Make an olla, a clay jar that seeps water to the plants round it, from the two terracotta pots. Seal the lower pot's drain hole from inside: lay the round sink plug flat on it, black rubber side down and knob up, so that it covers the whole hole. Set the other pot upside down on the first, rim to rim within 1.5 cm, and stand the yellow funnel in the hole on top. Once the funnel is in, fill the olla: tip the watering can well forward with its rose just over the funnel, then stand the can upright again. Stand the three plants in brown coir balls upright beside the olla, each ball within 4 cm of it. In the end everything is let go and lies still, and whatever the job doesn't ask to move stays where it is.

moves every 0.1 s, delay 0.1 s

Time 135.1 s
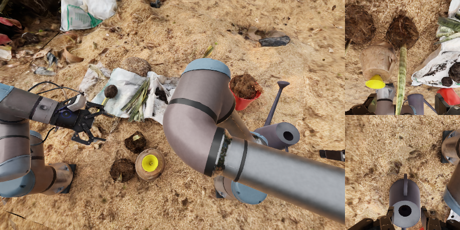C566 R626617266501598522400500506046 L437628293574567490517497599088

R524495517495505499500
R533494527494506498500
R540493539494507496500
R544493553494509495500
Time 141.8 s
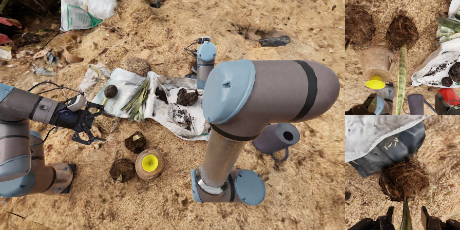C566 R544666417514577562418473551046 L437628293574567490517497599088

R502509508
R501503504
hold
R499496498
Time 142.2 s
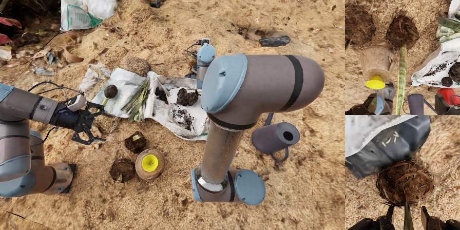C566 R545671420514577562418473551046 L437628293574567490517497599088

R499495497
R499495497
R499496497
R499498497
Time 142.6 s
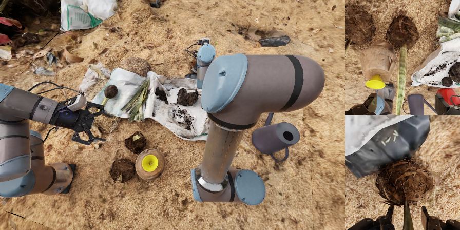C566 R545670420514577563418473551046 L437628293574567490517497599088

hold
hold
hold
hold
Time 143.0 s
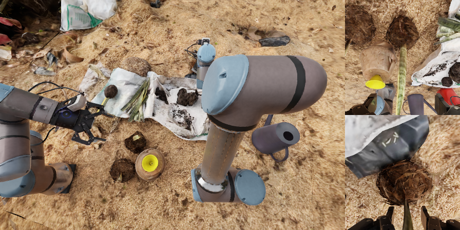C566 R545670420514577563418473551046 L437628293574567490517497599088

hold
hold
R500501501500499500460
R500501501500499500460
R500501501500499500460
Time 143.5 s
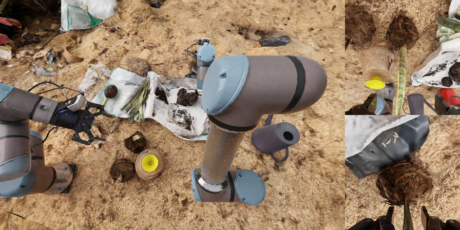C566 R545670419514577563418473551046 L437628293574567490517497599088

hold
R501500501500500500464
R501499501500500500478
R500499500500500500487
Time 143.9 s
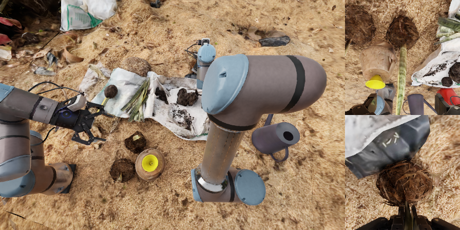C566 R545670420513577563418473550013 L437628293574567490517497599088

R500499500500500500488
R500499500500500500488
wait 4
R500493499
R501487498
R501474496
R502463495
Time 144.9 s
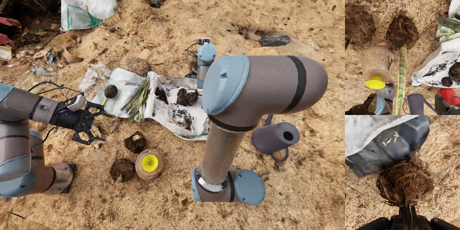C566 R545669420513577562418473550012 L437628293574567490517497599088

R503448492500497500490
R504436489500494500490
R505430486500487500490
R506428484500481500490
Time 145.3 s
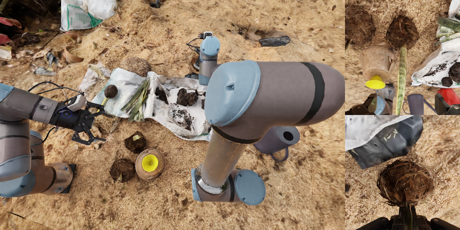C566 R546658418512577563417473549012 L437628293574567490517497599088

R506434483500475500490
R505441481500472500490
R505450482501470500490
R504455482501469500490
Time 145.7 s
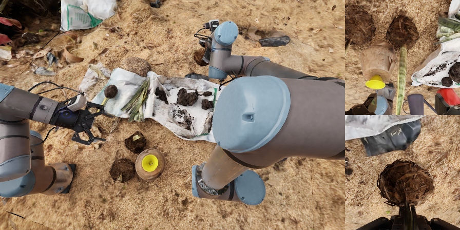C566 R547642414500577564409473533012 L437628293574567490517497599088

R504462483501470500490
R504467484501471500490
R503473487501475500490
R503478490501479500490
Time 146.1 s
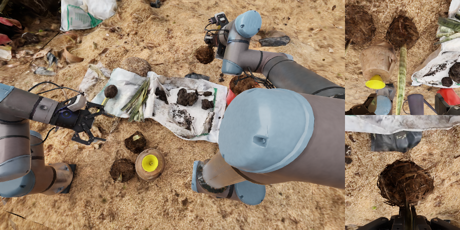C566 R548632410484577562404473509012 L437628293574567490517497599088

R502485494500486500490
R501490496500491500490
R501494498500495500490
R500497499
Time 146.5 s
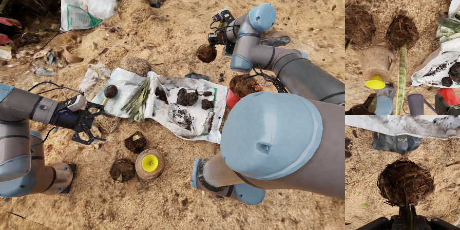C566 R549628408476577559404473496012 L437628293574567490517497599088

hold
hold
hold
hold
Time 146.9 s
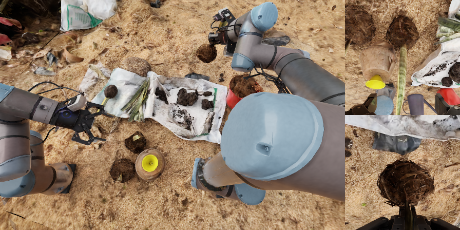C566 R549628408475577559404473494012 L437628293574567490517497599088

R499500499
R496500493499498499490
R490501483498494497490
R483502470497489496490
R476504455495484494490
R469505442494478493490
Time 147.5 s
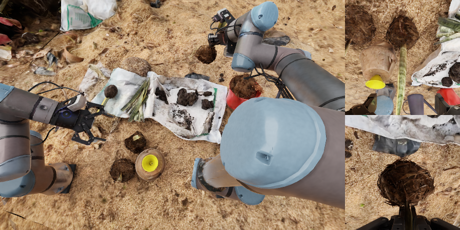C566 R547627405474578557404475490012 L437628293574567490517497599088

R463506428493474493490
R458508416493469493490
R454509404492466493490
R450511394493462494490
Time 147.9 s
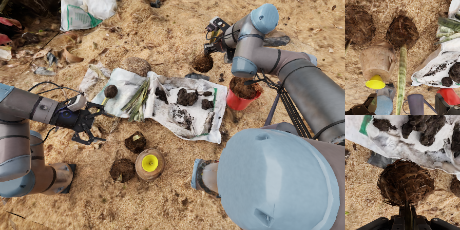C566 R539628389468582547406480472012 L437628293574567490517497599088

R448513385493460495490
R447514377493458497490
R460512404495467498490
R460513400495466500490
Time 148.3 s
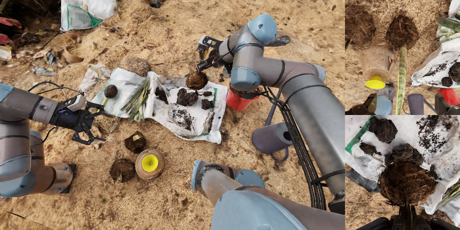C566 R527630363459586530419481444012 L437628293574567490517497599088

R460514396496465501490
R457515385496462503490
R456517377497460505490
R466514404498469505490
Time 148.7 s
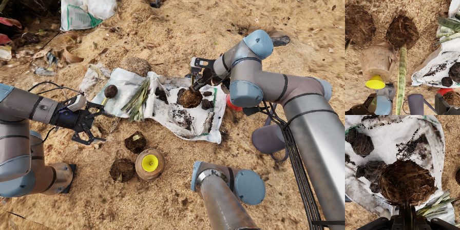C566 R517633338452587514439479424012 L437628293574567490517497599088

R468514404498470506490
R469514405499470507490
R469515401499469508490
R470516400499469509490
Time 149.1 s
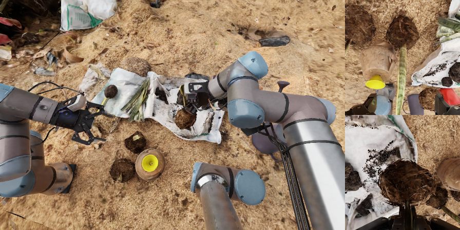C566 R509636314447585499463476411012 L437628293574567490517497599088

R473515405499471510490
R476514414500474510490
R480512426500478509490
R484510440500483508490
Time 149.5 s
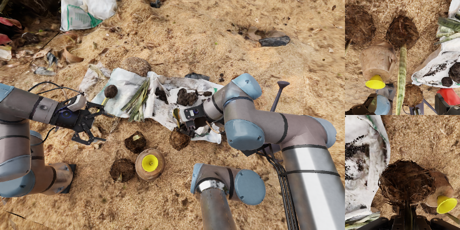C566 R502639292442580486487474404012 L437628293574567490517497599088

R489508457500488506490
R493506472500492504490
R496504484499496502490
R498503491
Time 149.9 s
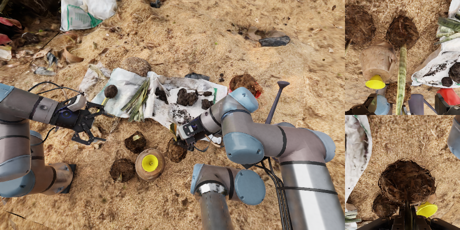C566 R499641280440577479500474403012 L437628293574567490517497599088

R499502495
R499502497
R500502498
hold
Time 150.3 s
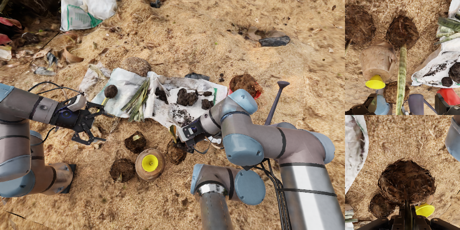C566 R498641279440577478501473404012 L437628293574567490517497599088

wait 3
R500507502
R500526504
R501550506
R500571504
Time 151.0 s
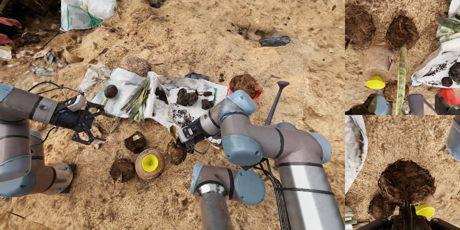C566 R498644279440577478501473404011 L437628293574567490517497599088

R500579500
R499570496
R499550495
R499530496
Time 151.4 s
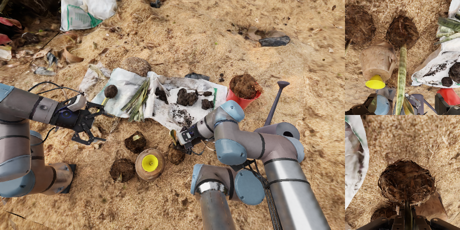C566 R499661279440577478501473404011 L437628293574567490517497599088

R500516498
R500507499
R500503500
hold
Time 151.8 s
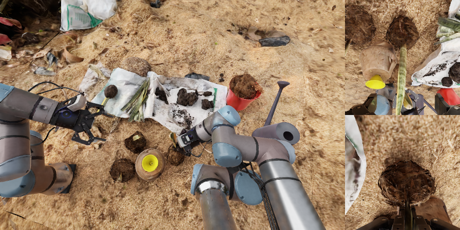C566 R498666278440577478501473404011 L437628293574567490517497599088

hold
hold
R500499500501500500540
R500499500500500500540
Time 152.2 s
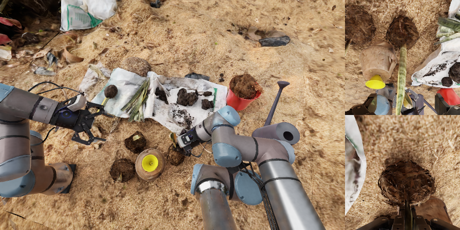C566 R498667278440577478501473404011 L437628293574567490517497599088

R500499500500500500540
R500499500500500500540
R505491502500500500540
R509483504500500500540
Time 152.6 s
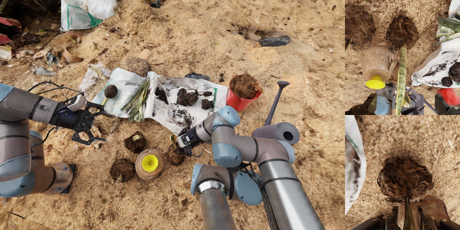C566 R498667278440577478501473404039 L437628293574567490517497599088

R518465508500500500540
R526450511500500500537
R528434515500500500533
R528422517500500500522
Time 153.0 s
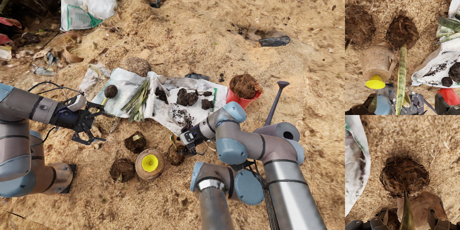C566 R502660280440577478501473404073 L437628293574567490517497599088

R525417518500500500508
R522414519
R517425516
R514437514
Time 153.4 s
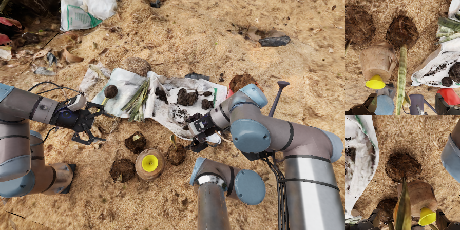C566 R508640285440577478501473404088 L437628293574567490517497599088

R509457509
R506473506
R503486503
R502493502
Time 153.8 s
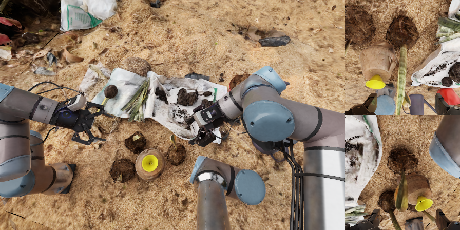C566 R511628287440577478501473404088 L437628293574567490517497599088

R501497501
hold
hold
hold
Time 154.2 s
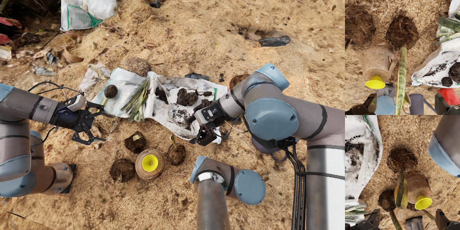C566 R511627287440577478501473404088 L437628293574567490517497599088

hold
hold
hold
hold
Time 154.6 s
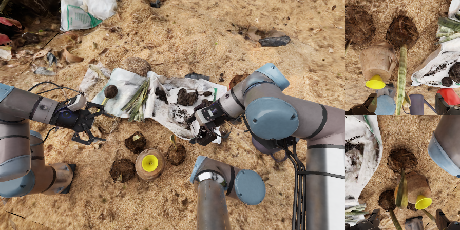C566 R511627287440577478501473404088 L437628293574567490517497599088

hold
hold
hold
hold
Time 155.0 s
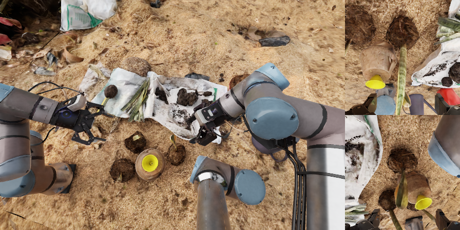C566 R511627287440577478501473404088 L437628293574567490517497599088

hold
hold
hold
hold
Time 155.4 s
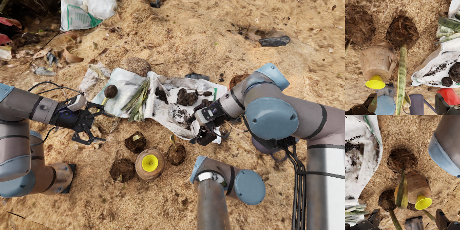C566 R511627287440577478501473404088 L437628293574567490517497599088

done
